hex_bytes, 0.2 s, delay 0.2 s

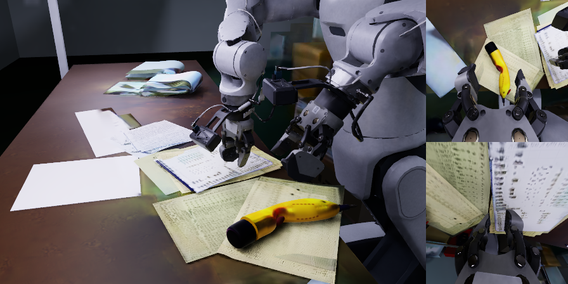R 57 384 757, 1 100 1, -59 0 80, 31. L 125 281 548, -58 81 -9, -15 0 99, 79. Camera 433, 0 40 91, 100 0 0

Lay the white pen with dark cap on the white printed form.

66AA0677E83086B73CBC080080080080080080056E
